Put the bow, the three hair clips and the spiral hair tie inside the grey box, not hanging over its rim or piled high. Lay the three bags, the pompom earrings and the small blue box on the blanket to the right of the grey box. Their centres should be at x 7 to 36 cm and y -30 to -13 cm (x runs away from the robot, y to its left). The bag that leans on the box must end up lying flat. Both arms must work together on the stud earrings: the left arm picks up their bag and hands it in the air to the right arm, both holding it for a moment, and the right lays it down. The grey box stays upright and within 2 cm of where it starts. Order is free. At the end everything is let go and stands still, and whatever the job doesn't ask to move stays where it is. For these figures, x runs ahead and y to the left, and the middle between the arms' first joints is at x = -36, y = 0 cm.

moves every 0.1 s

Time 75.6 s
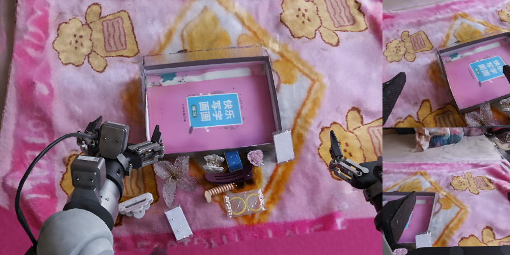C568 R576702331486525596599501514101e592682168 L472703333514555582599500483101e406671199

R496508502498499500495
R492516504495498499495
R485529508491497498488e522507518
R481536510489496498491e526511525
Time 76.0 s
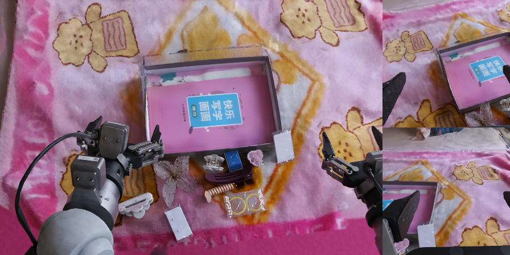C568 R572711333485534593599501516092e595685172 L472703333514555582599500483101e406671199

R476542512488494498485
R476545513487494498489
R476545513486495497483
R476545513487495497489e511516539
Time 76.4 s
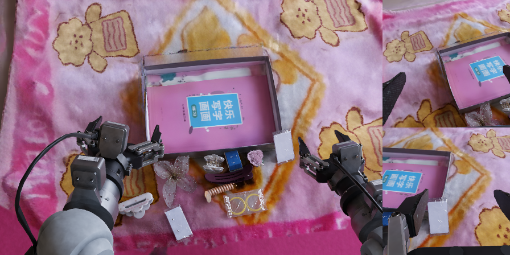C568 R562729337480552583597501523074e599691185 L472703333514555582599500483101e406671199

R476542513488495498485e512514540
R479543512487494497490
R483532510490496498489
R488522509494498499494
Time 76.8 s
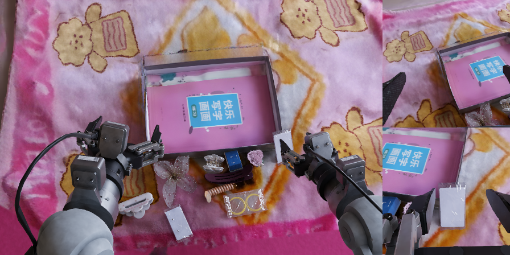C568 R555743341477564573596501529061e601696197 L472703333514555582599500483101e406671199

R493512504497499500500e506502513
R498505501e509499507
hold
hold
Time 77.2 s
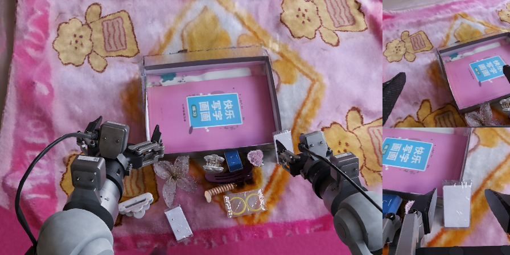C568 R554746342477566571596502530058e602696200 L472703333514555582599500483101e406671199

hold
hold
R499509501
R499518500
R499522498
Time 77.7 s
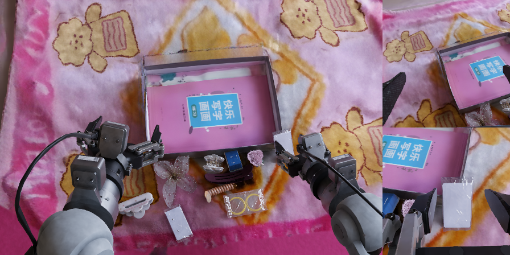C568 R553750342477566572596502529058e602696201 L472703333514555582599500483101e406671199

R499520498e509498505
R499517499e511498506
R501516500
R499516499
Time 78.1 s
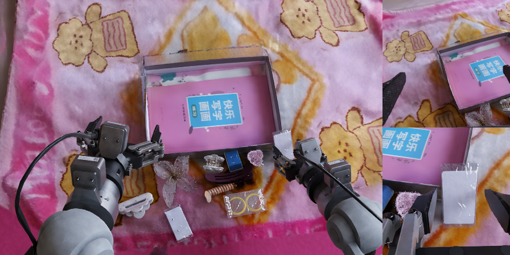C568 R553757342477566572596502529058e605696202 L472703333514555582599500483101e406671199

R500516499
R499516499
R499515500e505499506
R499510499499500500460e507498505
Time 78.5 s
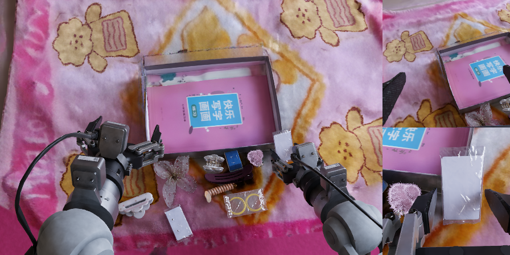C568 R553762342477566571596502529053e605696204 L472703333514555582599500483101e406671199

R501504500500499499460
R500499501500499500460
R500500500500500500460
R500500500500500500460
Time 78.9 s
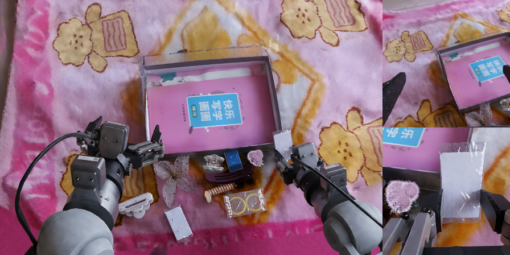C568 R553763342476566571595502530042e606695204 L472703333514555582599500483101e406671199

R500500500500500500460
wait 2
R500488497
R500477495
R500466497497502500490
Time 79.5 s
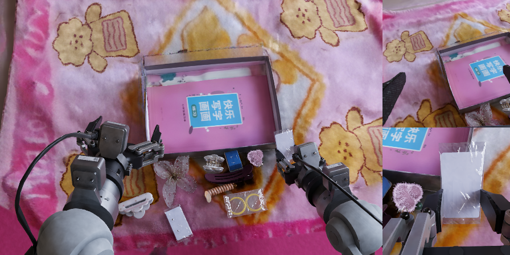C568 R553759340477567571595502530042e607695203 L472703333514555582599500483101e406671199

R500462499493503499490
R502457509490504499490e565475563
R507456518488504498490e587455595
R517470526484503496490e579441612
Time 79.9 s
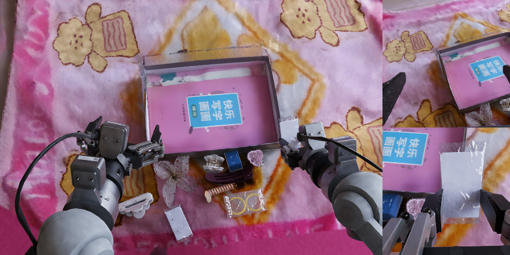C568 R554746342480577561597507523042e623687223 L472703333514555582599500483101e406671199

R525479533482504495490e558437611
R536488541481506493490e538435604
R540492546482506493490e521436593
R536499547485506494490e506442577
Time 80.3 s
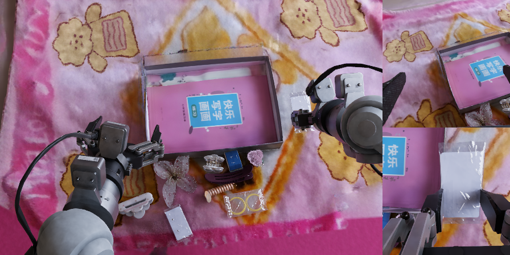C568 R562743355487591540599507515042e635666259 L472703333514555582599500483101e406671199

R531508541486506495490
R522524526486505495490
R517533518486505496490e477466551
R511538507486505496490e474472544
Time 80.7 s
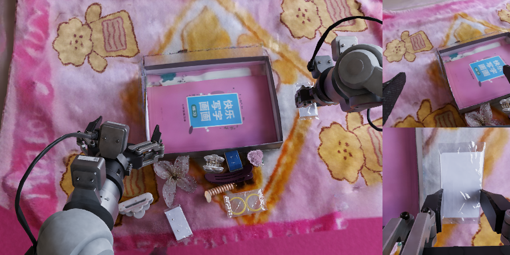C568 R567752363492597522599506508042e629652279 L472703333514555582599500483101e406671199

R513533506488505495490
R508524504493503497490
R507518502497501498490
R504516500e491492510
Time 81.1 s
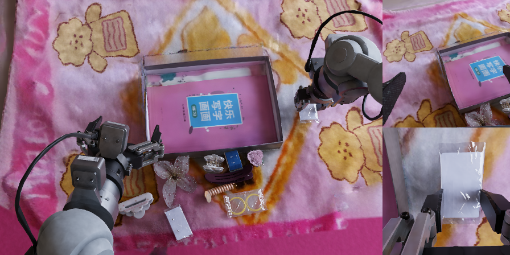C568 R569763364497599512600503503042e620647289 L472703333514555582599500483101e406671199

R501515500e491490511
R503508501
R503503501
hold
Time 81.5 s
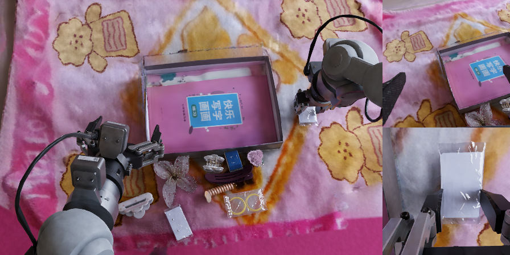C568 R570766365498599511600502503042e618645291 L472703333514555582599500483101e406671199

hold
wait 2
R499499500500500500518
R500499500500500500518
R500499500500500500516
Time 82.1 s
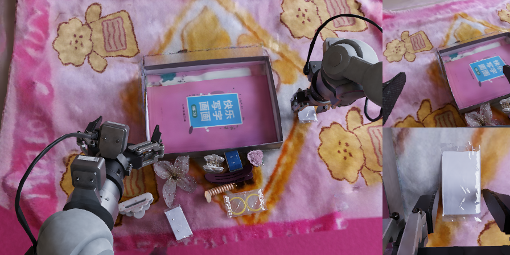C568 R570766365497599512600502503053e618645291 L472703333514555582599500483101e406671199

R500499500500500500505e497485508
R500487499e501477508
R502474501
R495459497502503499500
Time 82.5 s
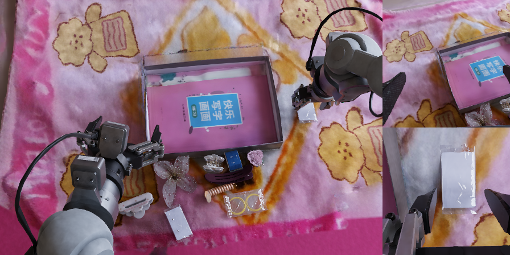C568 R570761365498599511600502502058e619639293 L472703333514555582599500483101e406671199

R488452491502506500500
R468464479503506501500
R456481469504506501500e502494500
R448496456502505501494e496506502
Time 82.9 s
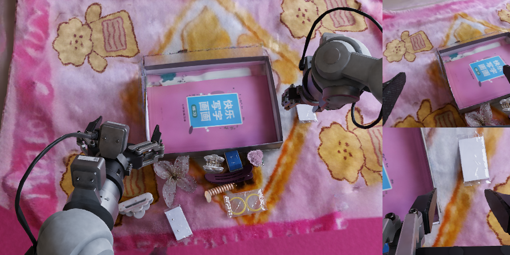C568 R562748358500599516600502490058e623633292 L472703333514555582599500483101e406671199

R450499457502506500494
R449505459502506500491
R450509459502506500494
R462513467502505501494e484527502
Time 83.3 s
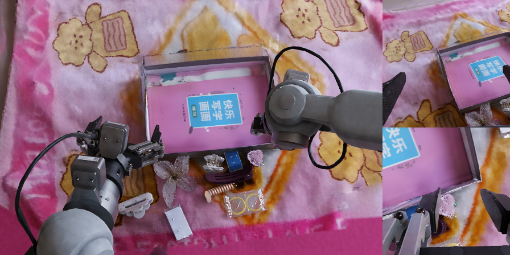C568 R542749341503598521598502479048e617639294 L472703333514555582599500483101e406671199

R472515474501503501500e487525499
R487510485
R493503494
hold
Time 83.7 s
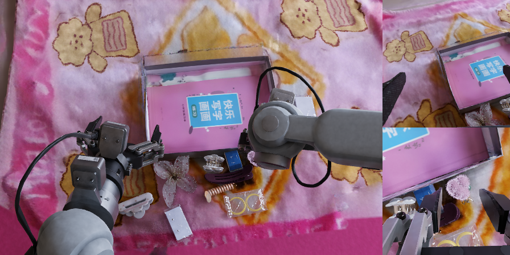C568 R537752336503598521597502477046e614644294 L472703333514555582599500483101e406671199

hold
R500501500500496500500
R500502500500491500500
R502504500499485499500
R502505500498480499500
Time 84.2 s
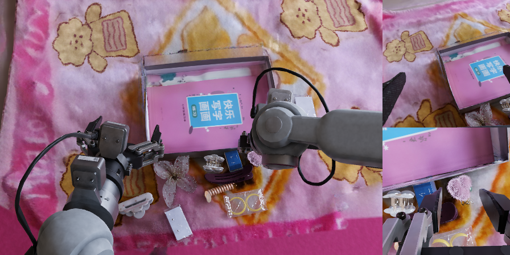C568 R537753336500598521599502490046e615643294 L472703333514555582599500483101e406671199

R503506501498478500500
R505507502499477500500
R505507501499477499500
R504507500498477499500e502493501
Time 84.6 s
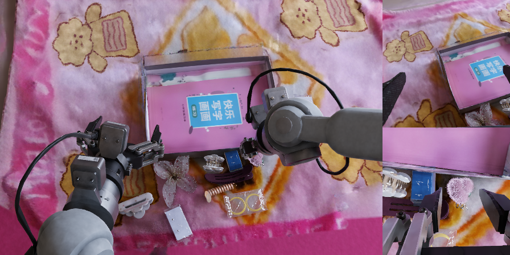C568 R536756337493598518597502524046e617640294 L472703333514555582599500483101e406671199

R504506502498480499500e500491502
R505506502499483499500
R503506502500489499500
R502507500500496499500e492489508
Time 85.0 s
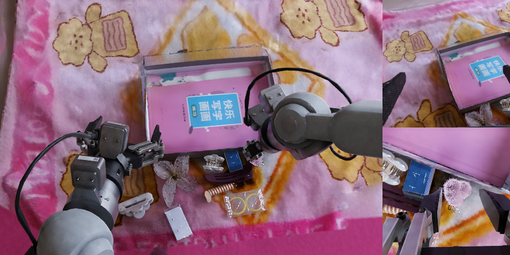C568 R537758337490598514589502546046e617637295 L472703333514555582599500483101e406671199

R501508499e490487509
R502505500500499499500
R502506500
R501507500
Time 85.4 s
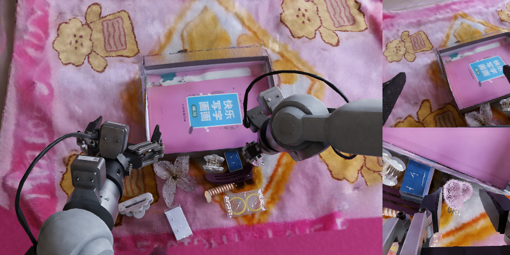C568 R537761338490599514588502547046e614634297 L472703333514555582599500483101e406671199

R501509499e491491507
R500509498e489489508
R502504501
R502505501
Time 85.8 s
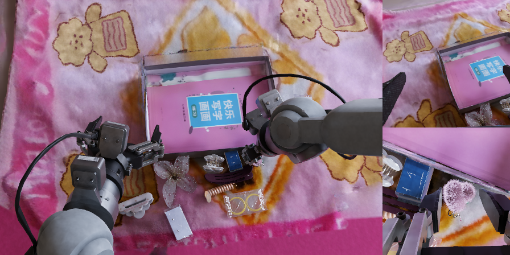C568 R537763337490599514588502547046e611632299 L472703333514555582599500483101e406671199

R501507500
R500509499e492496505
R501509498e491494506
R502505500
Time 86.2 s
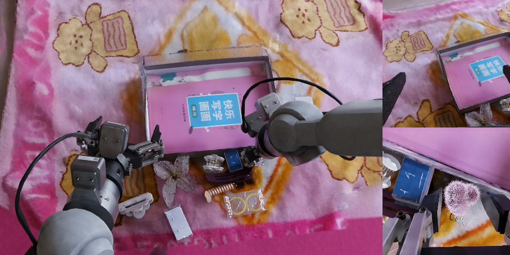C568 R537766337490599514588502548046e608631301 L472703333514555582599500483101e406671199

R502501501500500500460
R500500500500500500460
R500500500500500500465e495492504
R500500500500500500474e494491504
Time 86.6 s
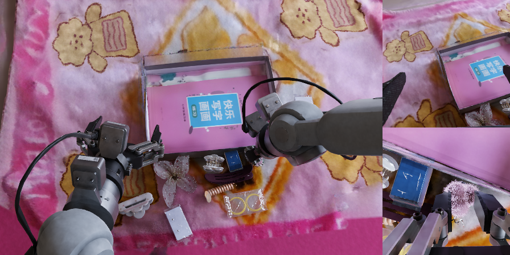C568 R537767337490599514588502547026e607630301 L472703333514555582599500483101e406671199

R501499500500499500474
R501500500500500500474
hold
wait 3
R501489498
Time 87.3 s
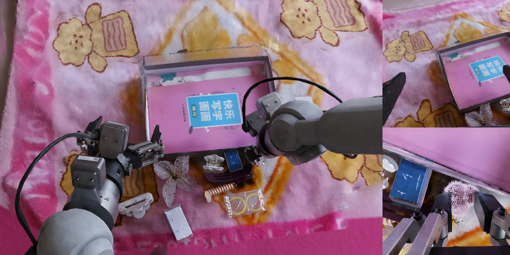C568 R537766337490599514588502548026e606629302 L472703333514555582599500483101e406671199

R501477497
R500463498
R498456499500500500490
R515458502500501501490
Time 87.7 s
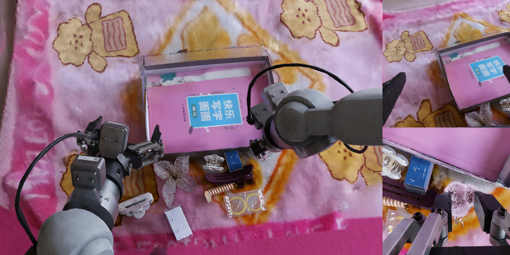C568 R539754336491599514589502546026e611621301 L472703333514555582599500483101e406671199

R531463504500502501490
R549480505500503500490
R552493504500502500490e529482479
R558501503500503499490e527486479
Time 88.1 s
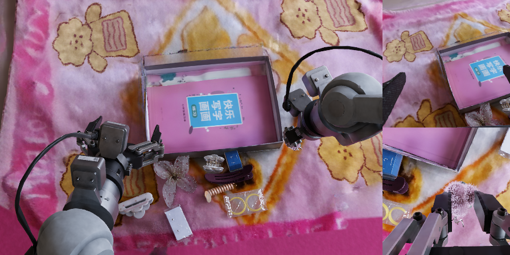C568 R554745339490599514590503544026e623612294 L472703333514555582599500483101e406671199

R559500505500503499490
R558499505500503500490
R559499507500504500490
R553513506500504499490e512496488
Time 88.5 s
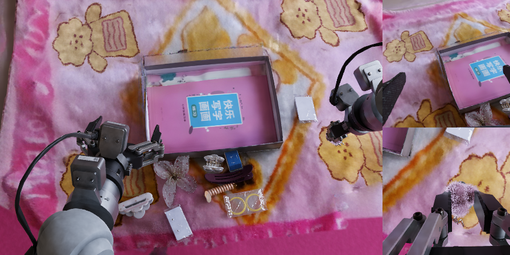C568 R577745342491599514591503540026e634609284 L472703333514555582599500483101e406671199

R547525506500503499490e503503497
R529536501500502499490
R514540501500503499490
R502533497
